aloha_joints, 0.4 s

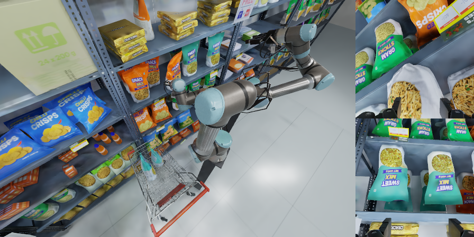R joints 129 -159 123 -103 -138 31, 131 -283 393, 87 -25 -42, 28 96 -1, 79. L joints 57 -91 134 -183 -100 26, 500 82 107, 53 -56 -64, 82 52 23, 57. Camera 5 788 844, 32 -50 -81, -84 -54 0
[0.995, -1.593, 2.347, -3.189, -1.751, 0.456, 0.65, 2.250, -2.783, 2.140, -1.805, -2.408, 0.545, 0.91]

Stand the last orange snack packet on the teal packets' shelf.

[0.417, -1.270, 2.605, -3.951, -0.920, -0.261, 0.64, 2.250, -2.783, 2.140, -1.805, -2.408, 0.545, 0.91]
